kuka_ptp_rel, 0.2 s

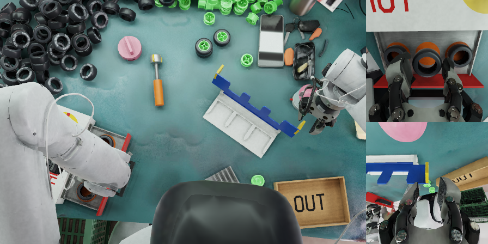R joints -4 -40 -10 -78 28 57 68, 393 -278 127, -24 15 -96, -52 -85 0, 34. L joints 159 76 -107 -120 -155 -7 42, 241 281 68, 9 33 -94, 96 -27 -1, 51. Camera 167 31 1299, 17 1 -99, 7 -100 0

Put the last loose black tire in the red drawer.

R: GRIP(34.1)
L: PTP_REL {A1 1.28, A2 0.22, A3 -0.07, A4 1.10, A5 0.23, A6 -0.26, A7 -0.03}
L: GRIP(11.0)
